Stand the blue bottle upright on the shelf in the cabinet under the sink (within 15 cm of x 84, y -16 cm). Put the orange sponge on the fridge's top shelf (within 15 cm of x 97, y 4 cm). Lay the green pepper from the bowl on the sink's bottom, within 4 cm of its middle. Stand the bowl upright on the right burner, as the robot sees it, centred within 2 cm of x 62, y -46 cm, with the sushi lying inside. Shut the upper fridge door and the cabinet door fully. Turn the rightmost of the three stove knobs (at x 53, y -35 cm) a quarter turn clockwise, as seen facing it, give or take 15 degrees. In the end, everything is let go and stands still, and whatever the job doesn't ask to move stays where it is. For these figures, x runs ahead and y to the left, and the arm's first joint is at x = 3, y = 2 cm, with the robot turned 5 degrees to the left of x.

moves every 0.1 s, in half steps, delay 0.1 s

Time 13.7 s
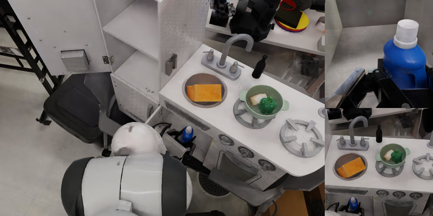C559 R529748371562535571575502433051e485616280

R537508559
R529508551
R524508544
R519506538
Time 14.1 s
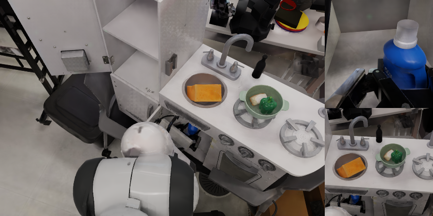C559 R534748378562535570575502433050e488620281

R515506532
R512510524
R510514520
R508518516
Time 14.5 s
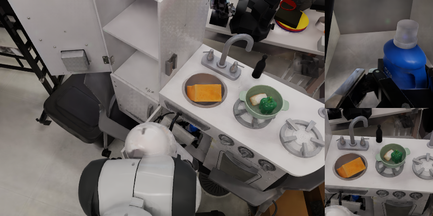C559 R536749381562535570575502433050e489622282

R507518513
R506512512
R506506512
R504502511
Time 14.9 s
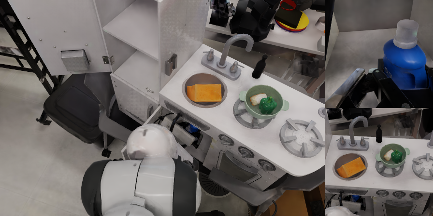C559 R536751382562535571575502434050e489625282

R505502509
R504500508
R504500508
R502500507
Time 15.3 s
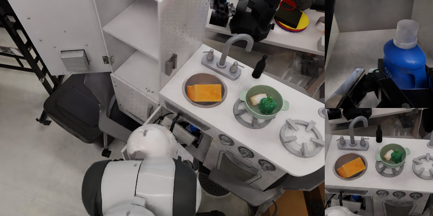C559 R536751382562534571575501434050e489625282

R502500504
hold
hold
hold
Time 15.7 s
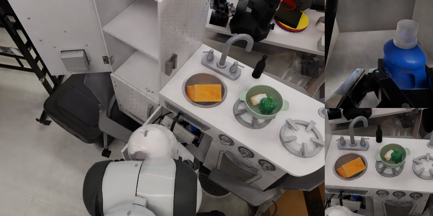C559 R537751383562534571575500434050e490626282

hold
R498502499500500500526
R498502499500500500526
R498502499500500500527
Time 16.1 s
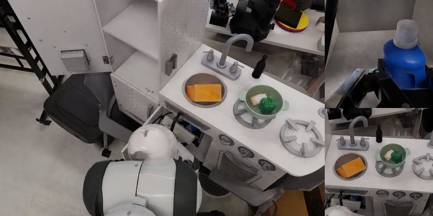C559 R537751383562534571575500434054e490626282

R498500499500500500519
R500500500500500500510
R499498502
hold
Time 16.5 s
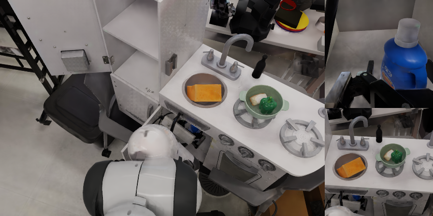C559 R537752383562534571575500434077e489626282

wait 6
R482488478
R463478456
R446468435
R454462439
R450448431
R452440422
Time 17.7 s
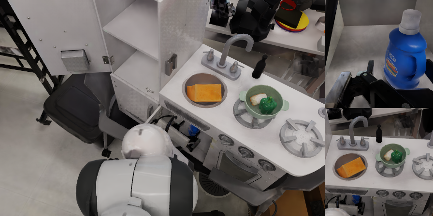C559 R530751379561536571576499436077e487622282

R448434411504506501500
R461442424504506501500
R461418419502508501490
R464392413500512503490
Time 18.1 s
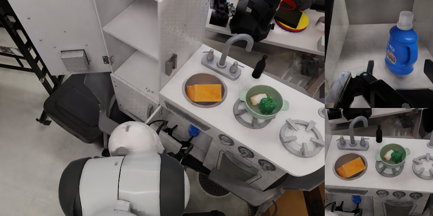C559 R523747371560536571577499436075e483613280

R467362406499516504481
R476380420500512503489
R475368418499512502492
R478364412496514502489
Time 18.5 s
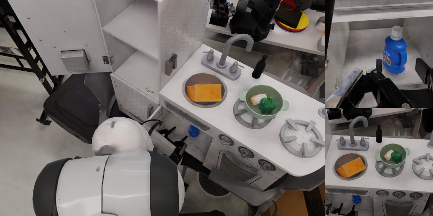C559 R517734364562538568574501432055e480600275

R475354402495516504489
R480382418495512504481
R466392430495514504491
R457402438494518505492
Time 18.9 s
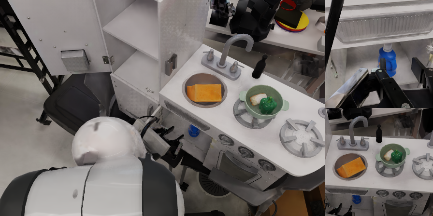C559 R513718357565540564570501428040e478585266

R439428465494522505500
R423450488496524505500
R421470504498524503500
R421488520499526502500
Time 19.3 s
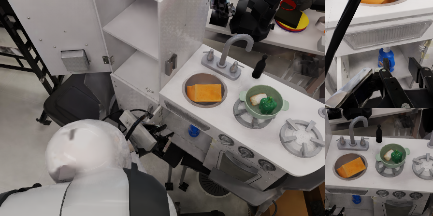C559 R504708354570545556563501422035e475578259

R427496529497526500500
R428506538497528500500
R451510530497522498500
R450514532497522498500
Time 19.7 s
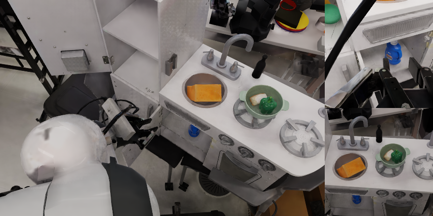C559 R490706359573548548554502416035e471580260

R447514532497524498500
R436512536498528499500
R447510529500524497500
R443516531498524496500
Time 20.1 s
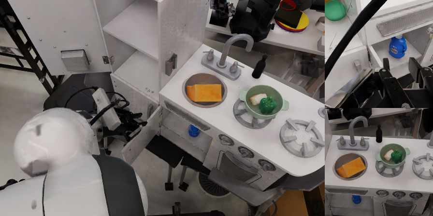C559 R481706364577550541546502411035e467586265

R440522532497524498500
R439524533497526498500
R446550527497522498500
R460572519498520496500
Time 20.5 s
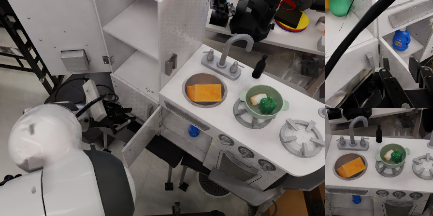C559 R472708370579551534538502408035e462594269

R475580509496516495500
R492580501498514493500
R500568497498510493500
R502554494499508494500
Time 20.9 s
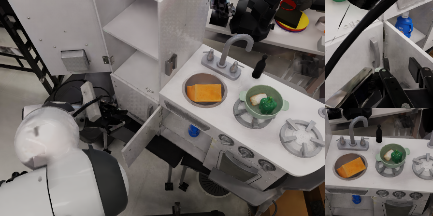C559 R468718372580552529534500406035e459605273

R503540492499508494500
R505530491502508494500
R505524491502506494500
R505522491502506494500
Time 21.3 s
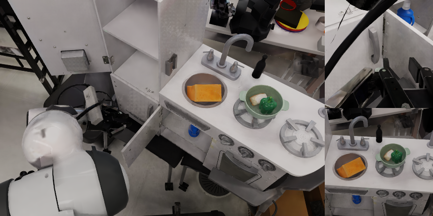C559 R468725373580552528533499406035e458611275

R505520491502506494500
R505518491505506494500
R505518491505506494500
R505514491505506494500
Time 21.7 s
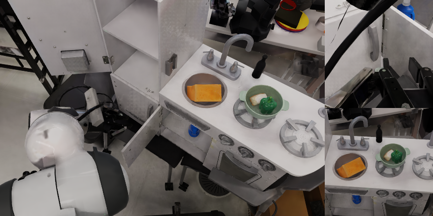C559 R468728372581553527533499406035e458613276

R505508491505506494500
R503502492505506494500
R503500492505504494500
R503498492505504494500
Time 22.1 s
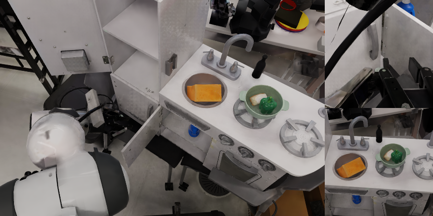C559 R468730372581553527533498406035e458614276

R503498490505504494500
R503498490504504495500
R502498491502504497500
R502498494
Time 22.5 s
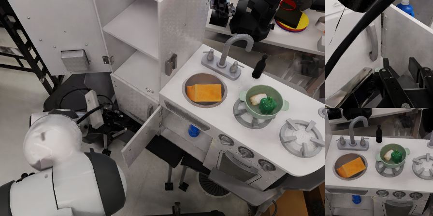C559 R468730372582551527532500405035e456615276

R502498497
hold
hold
hold
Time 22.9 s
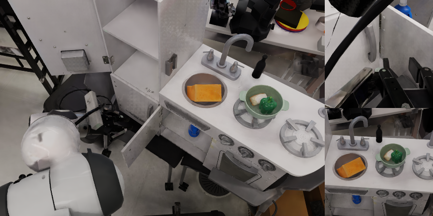C559 R468730371582550527531500405035e456615276

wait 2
R523502480500498500500
R547502463500496500500
R558502451
R569498440501486498500
R573492435501480498500
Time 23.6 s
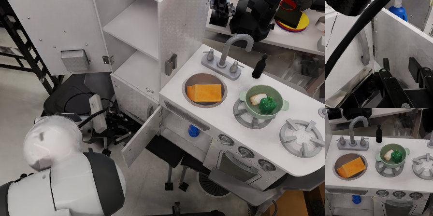C559 R474731368584548526530499405035e457613276

R568488436501478498500
R574488434501476498500
R579488437501474498500
R574488444500476500500
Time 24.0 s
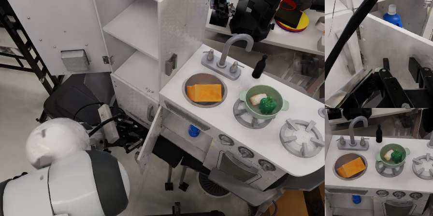C559 R484732362583544533537500407035e459607274

R581490451499476502500
R585492459499476502500
R579492467499478502500
R581494477499478502500
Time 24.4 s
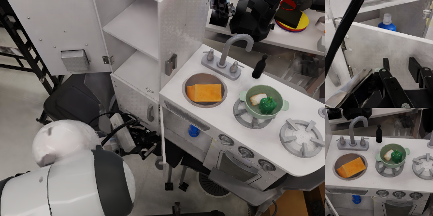C559 R497731358581541542546500411035e462602273

R581496487499476502500
R572498492500478503500
R570500498499478504500
R560502504498480503500
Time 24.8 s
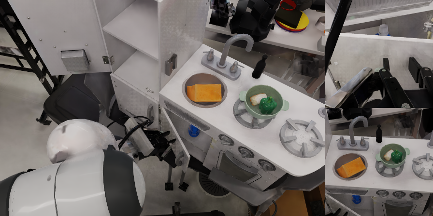C559 R510731358578538550554500416035e466600273

R551502506498482503500
R541504506496484505500
R523508500496488505500
R516510499496490505500
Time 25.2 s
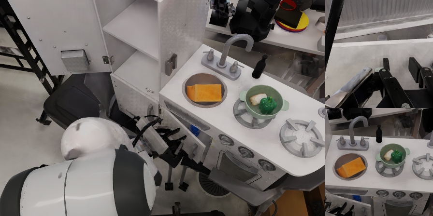C559 R519730361575536555559499420035e469600274

R512512501496490505500
R509514505496490505500
R514516505497490508500
R514518505497490508500
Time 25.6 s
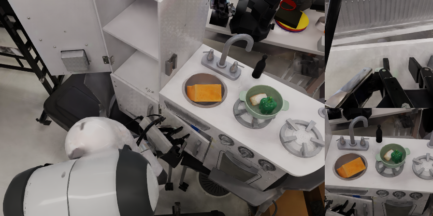C559 R522729362574535557561499421035e471600274

R514518508495490506500
R514518508496492505500
R509520507496492505500
R503520502495492506500
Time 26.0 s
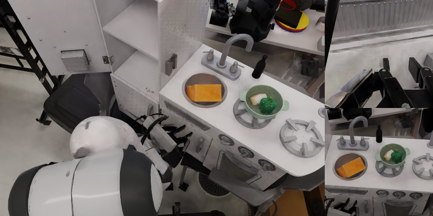C559 R524729364573535559563499422035e472600274

R502520501495494506500
R502518501495494506500
R502516501495494506500
R502516501496494505500
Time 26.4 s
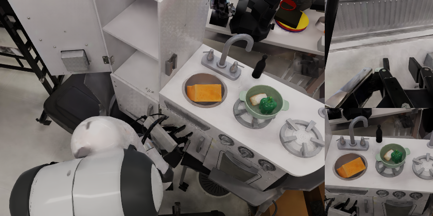C559 R524730364572535560564499423035e472600275

R503514500496496505500
R503510500
R502506501
hold
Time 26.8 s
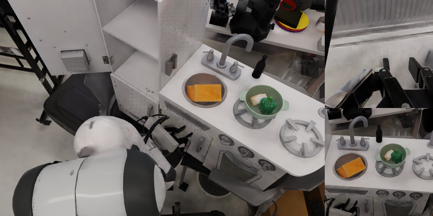C559 R524731364571537560565499424035e473600275

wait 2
R484478465
R468454427
R471432394498500499500
R475408369496500495500
R501402374493500489500
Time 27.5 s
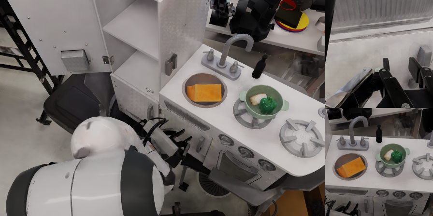C559 R523729358570538560565499424035e472597272

R527406384490500487500
R548414396487502485500
R540432419488500486500
R541438425489500484500
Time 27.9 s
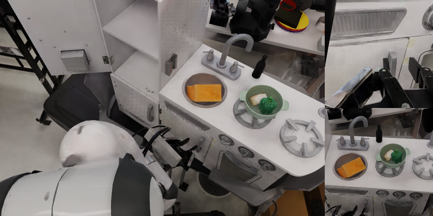C559 R527720345573538557564493423035e472586266

R541442428488498483500
R550440422486500482500
R539446434487500485500
R544448433487498485495
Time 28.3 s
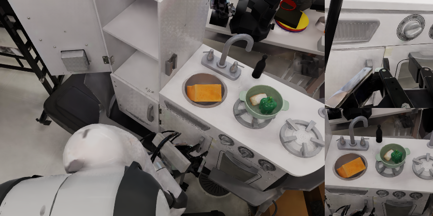C559 R536715338575537555563486423035e474581262

R548450431485496483495
R559450424484496482500
R545458436488496486500
R549462437488496486500
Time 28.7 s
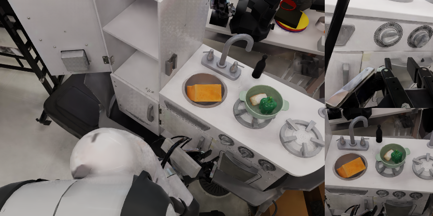C559 R544711331577535553562477425030e477578259

R552468437488492483500
R563470432485490481500
R548474441489494484500
R551478441488494486500
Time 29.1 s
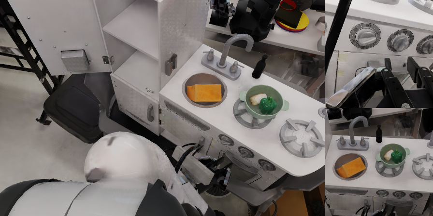C559 R554709324578533554563469429030e480576258

R553478445488492483500
R562480439485488481500
R551482448488492483500
R555490459488492486500
